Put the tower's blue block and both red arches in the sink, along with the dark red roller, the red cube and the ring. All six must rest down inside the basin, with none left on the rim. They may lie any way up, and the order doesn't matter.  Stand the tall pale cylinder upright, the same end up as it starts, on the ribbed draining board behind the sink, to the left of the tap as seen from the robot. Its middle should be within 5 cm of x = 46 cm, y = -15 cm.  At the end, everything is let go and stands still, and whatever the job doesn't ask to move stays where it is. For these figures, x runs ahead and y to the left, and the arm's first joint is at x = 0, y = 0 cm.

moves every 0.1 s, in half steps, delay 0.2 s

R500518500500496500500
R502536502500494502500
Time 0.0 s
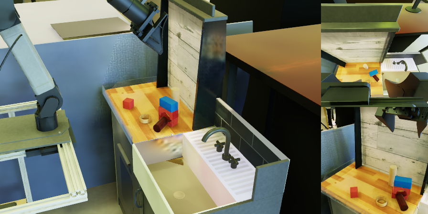C528 R498602528570567525533501405073

R498570502496484506500
R490606499493478513500
R488610497493476515500
R486612499493472515500
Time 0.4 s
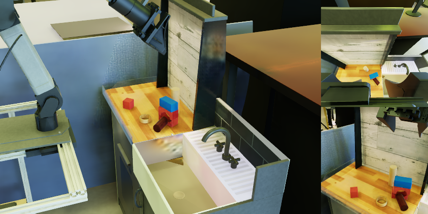C528 R501606529571564528537501407073

R488614501493468515500
R486620503491468517500
R482604501491474519500
R482590501493478517500
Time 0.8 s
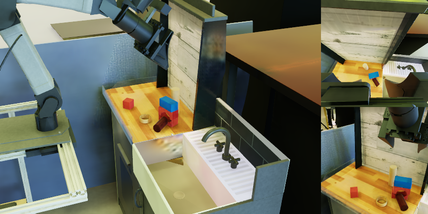C528 R501618529566566536548500412073

R486580501495482512500
R486580499495484512500
R482580497495486514500
R482572495495488512500
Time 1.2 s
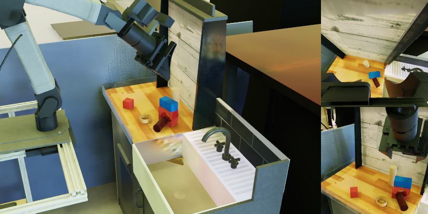C528 R501626530562568540556499417073

R482564495497490512500
R482560495497492512500
R482560495497492514500
R482560495495492514500
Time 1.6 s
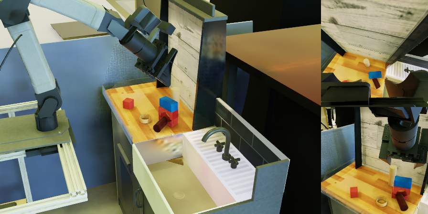C528 R502630531560568543559499419073

R479560493495494512500
R479554493497496512500
R477550492497496512500
R479544493497496512500
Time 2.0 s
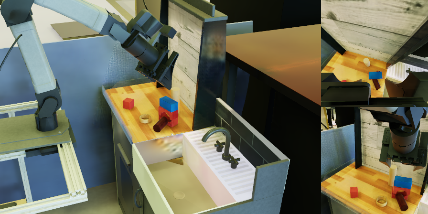C528 R502633531558569543561499421073

R479544491497498512500
R479544491497498512500
R479542491497498512500
R483534493497498510500
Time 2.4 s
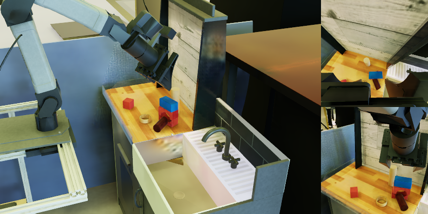C528 R501634531557569544561499421073

R492518497
R496508498
R496504498
hold
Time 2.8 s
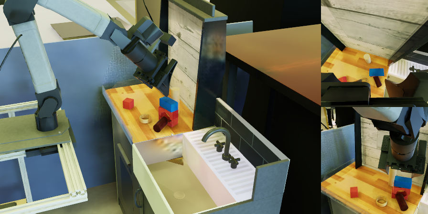C528 R500638530554572544562500422073

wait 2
R512522501
R522536500
R520538501
R516534503
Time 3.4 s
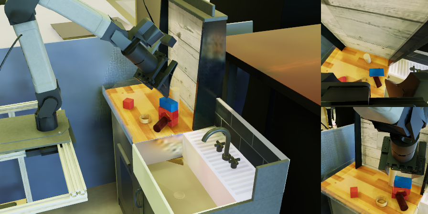C528 R501641530554572543562500422073

R521524507
R519522507
R514520505
R512516505
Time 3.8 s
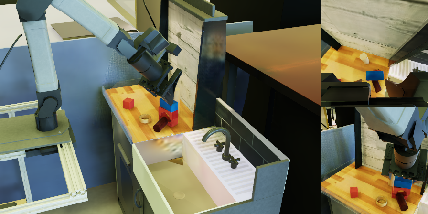C528 R504647530554573543562501422073

R513514507
R512512505
R511514507
R511512507
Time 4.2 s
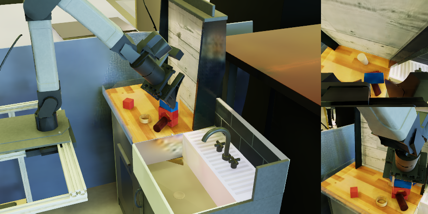C528 R505649531553573543562501422073

R508506505
R504502506
R504498506
R504498506
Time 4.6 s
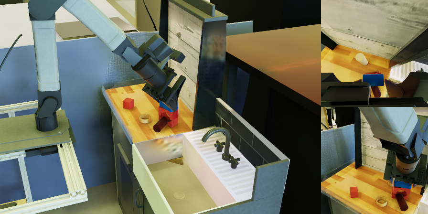C528 R506651531553573543562501422073

R504498506
R504498506
R502498504
hold
hold
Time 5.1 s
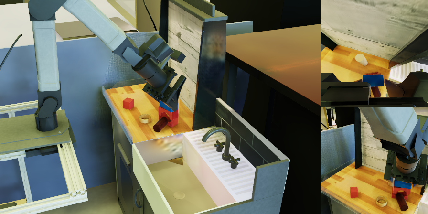C528 R507651531554572543562501422073

R502498502502502500460
R502498500500502500460
R500500500500500500460
R502500500500502500460
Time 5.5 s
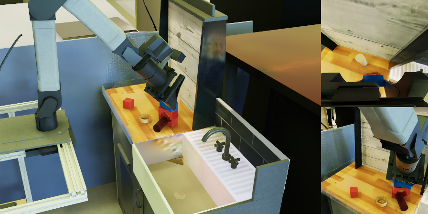C528 R507651531554572543562501422058

R502500500500502500460
R502500500500500500460
R506458500503500488490
R510414501506502477490
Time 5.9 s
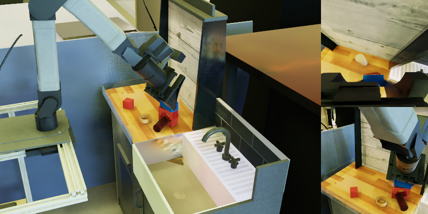C528 R507651531554572543562501422058

R503402488506500477490
R498406474505500482490
R498448448503500490490
R505472429501498492490
R506480437501496490490
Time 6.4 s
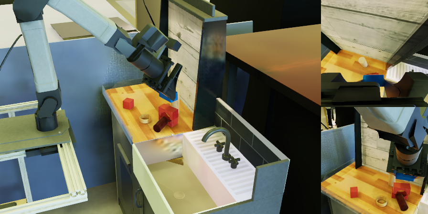C528 R506641528559568544560499420058

R504492442501492490490
R504504442501488492490
R505514431499490492490
R507526431500488494490
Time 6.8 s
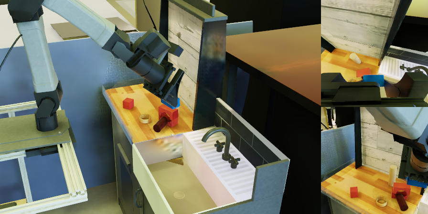C528 R507641515561566543558499418058

R507534433500488496490
R507536431500488496490
R513532433500488494490
R519526430499490492490
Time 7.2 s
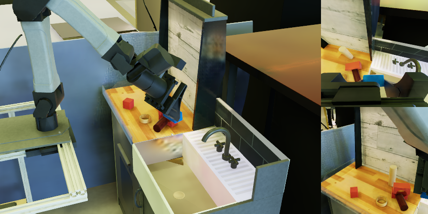C528 R508648502560567543558500418058

R527520430499490490490
R539512425497492488490
R545508425495494486490
R541512425495496490490
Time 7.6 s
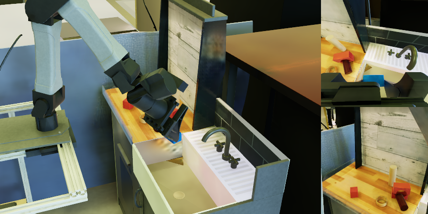C528 R508656490559568543557503418058

R541516425495498492490
R543520423496498494490
R543520421496500494490
R547522423496500494490
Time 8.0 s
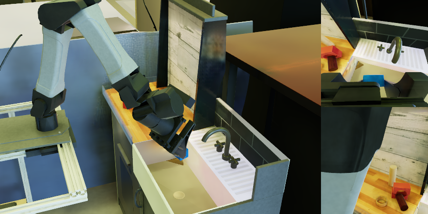C528 R513663479559569542556503417058

R549524424496502496490
R549528426496502496490
R549534432498502496490
R548542436496502498490
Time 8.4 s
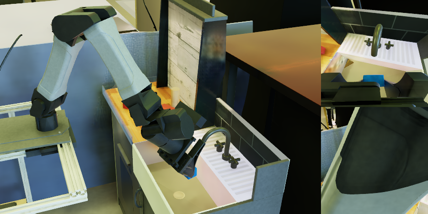C528 R518670467559571539553503415058

R544542445498502498490
R533526460
R528522470496502496490
R528520476496502494490
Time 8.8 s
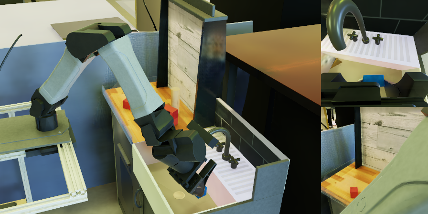C528 R523679460558571539551505414058

R529524478496502494490
R525522482
R523516482
R523508482
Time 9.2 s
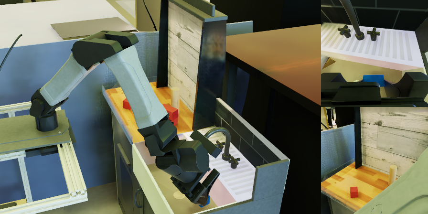C528 R525685459559571538551504414058

R525504482496502496490
R525504482
R525506484
R523506484
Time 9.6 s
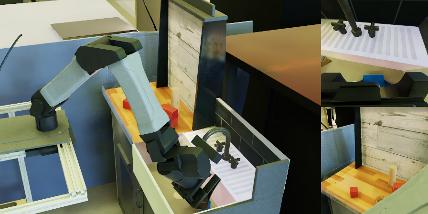C528 R526687458559571538551505414058

R519502485
R517496485
R515496487
R515496487
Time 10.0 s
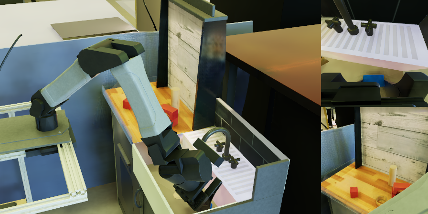C528 R527689458559571538550504414058

R515496487
R515496487
R511496489
R508496493
R506496496
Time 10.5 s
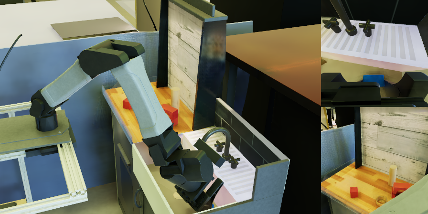C528 R528689457560571537550503413058

R504498498
hold
hold
hold
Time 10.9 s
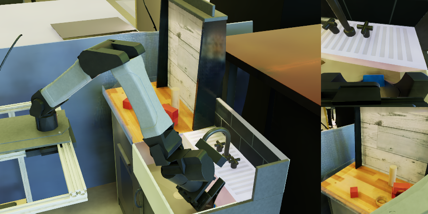C528 R529688456560571536550502413058

hold
R500500500500500502517
R500500500500500500517
R498500500500500500516
R496500502
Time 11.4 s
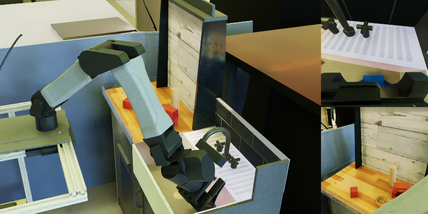C528 R529688456560571536550502413075

R496500504
R496502504
R496500502
R496500502
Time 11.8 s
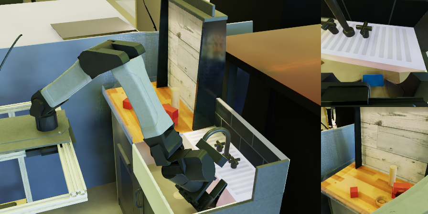C528 R529688456560571536550502413074

R508460495496500496500
R519422489493500488500
R501386484493500488500
R482356479491498489500
R462356499493494490500
R451370511493490490500
R451404542495486492500
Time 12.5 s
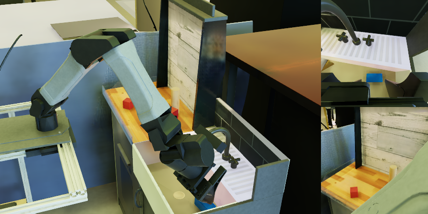C528 R527672456561571535550501413074

R458428561497484492500
R463442571500484494500
R468452584502482496500
R474456592500480494500
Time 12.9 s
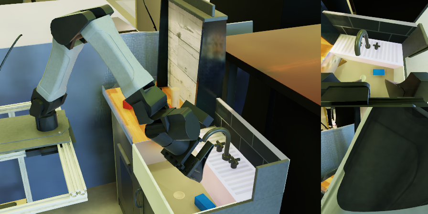C528 R518661461560572537553500415074

R477460594500480494500
R485468567502486496500
R487470565502488496500
R481470572502488498500
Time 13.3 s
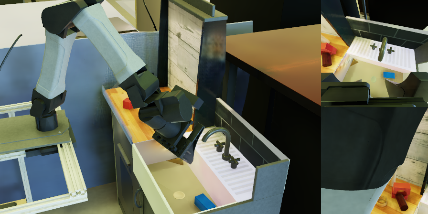C528 R514657475556571542560500420074

R476468590502486498500
R485472565500490496500
R484474561500492498500
R483478565500492498500
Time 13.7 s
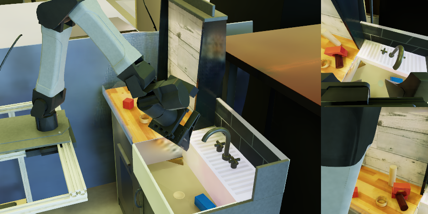C528 R512654486552571547566501425074

R478474584500490498500
R484478561500492498500
R482478559500494500500
R478480564498494500500
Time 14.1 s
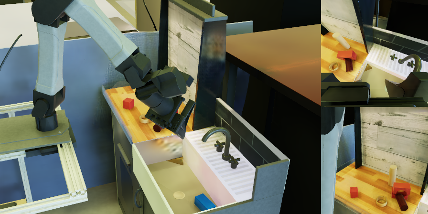C528 R509652498549571551571502429074

R474476582498492500500
R482478557
R482478555500496498500
R478480562500496500500
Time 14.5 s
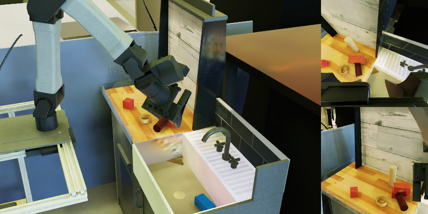C528 R506650509546571553574502433074

R473480574500494500500
R480480558
R481484543
R483486537
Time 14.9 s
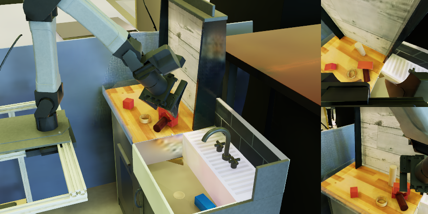C528 R504648519543572555577503436074

R483486537498502500500
R484486533
R488486525
R487486521
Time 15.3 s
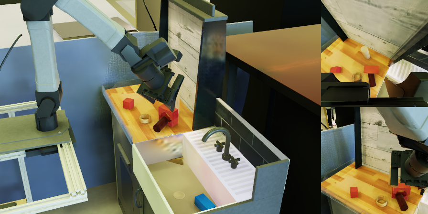C528 R502647525542572554577503436074

R489486519
R489488517
R489490517500500496500
R487490517
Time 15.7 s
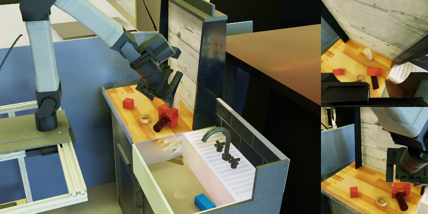C528 R501647528543573554577503436074

R489490513
R491490509
R494490504
R494490502
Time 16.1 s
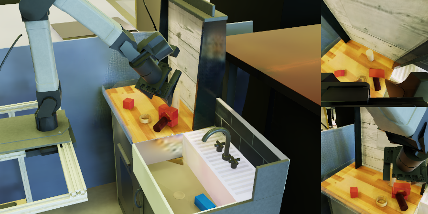C528 R501647530543573554577503436074

R494490502
R494490502
R494492502
R496496502
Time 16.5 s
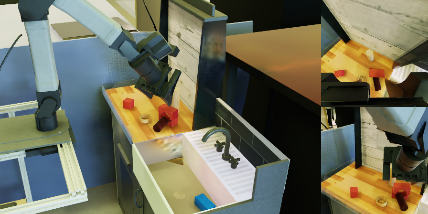C528 R500646530543572554576502436074

hold
hold
hold
hold
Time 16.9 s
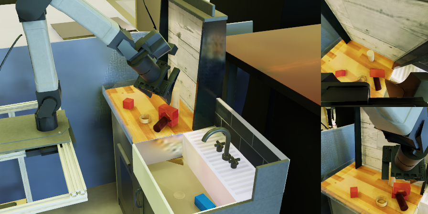C528 R500645530544572554577501436074

R516516505500502500500
R529530510500506500500
R529542510500508504500
R514554505499508510500
R510548501499504508500
R504546500499502508500
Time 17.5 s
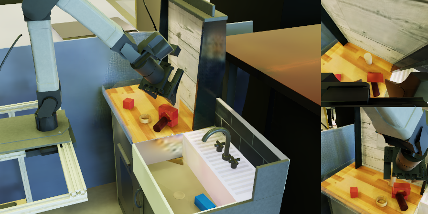C528 R505648532547570553575499434074

R500544498499502508500
R498542498499502508500
R498540498499500508500
R498540500499500508500
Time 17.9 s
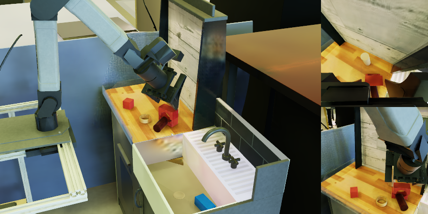C528 R507652532548570553574499433074

R496540498499500508500
R496536498499500508500
R494530498499500508500
R494526498499500508500
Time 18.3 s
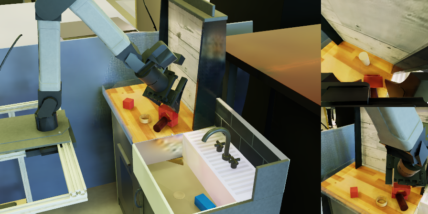C528 R507655532548570553574500433074

R494522498498500506500
R494522498498500506500
R494522498498500506500
R494522498498500506500
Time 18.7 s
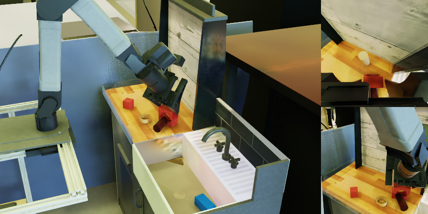C528 R507655532548570553574500433074

R496518498498500506500
R498510500
hold
hold
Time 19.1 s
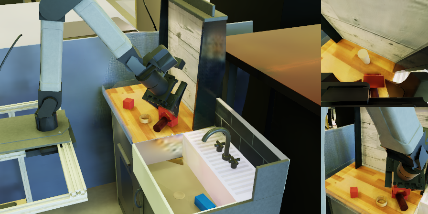C528 R506658532546572552574501433074

hold
hold
R502498500500500500460
R502498500500500500460
R502498500500500500460
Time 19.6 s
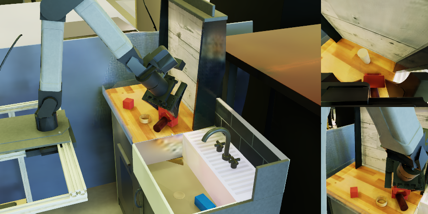C528 R506658532546572552574501433059

R502498500500500500460
R504498500500500500460
R504498500500500500460
R512456501503500488490
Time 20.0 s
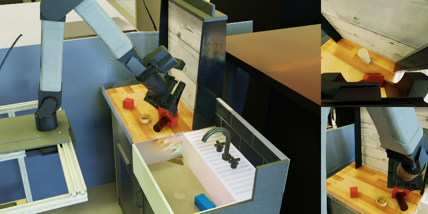C528 R506658532545572552574502433057

R518414503506500475490
R513400489506500475490
R506400475504500478490
R499444452503498486490
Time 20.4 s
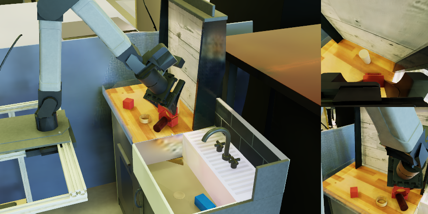C528 R506652532549570553574499433057

R505472431503498488490
R509500423503502490490
R503520428501504492490
R499536434502506496490
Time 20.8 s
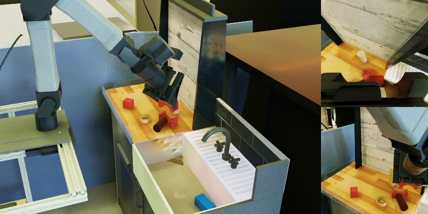C528 R507647522553568551571497430057

R499552436502510502490
R503558436502516504490
R505558435502520504490
R510560439502522506490
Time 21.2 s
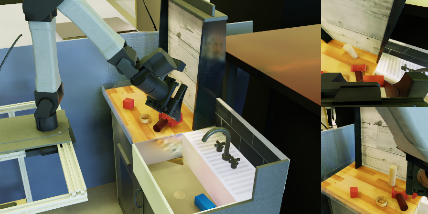C528 R510653511558568546565497424057

R514564441503526508490
R516564443501530510490
R519568451501532508490
R521568458500532504490
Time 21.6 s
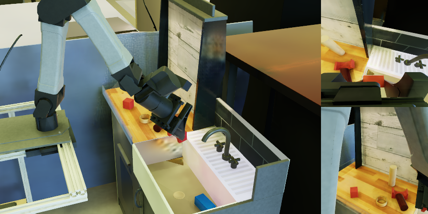C528 R512664502560570539555499417057

R519568463500532504490
R510548471502526506490
R504540476502520504490
R511530479500516498490
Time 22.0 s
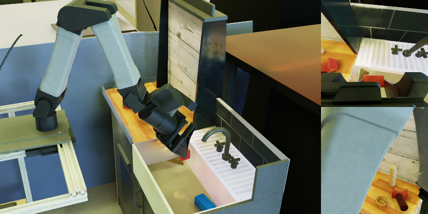C528 R514677498562572531544501410057

R511530481500512498490
R503530484500512500490
R505524486500510500490
R507516487500508498490
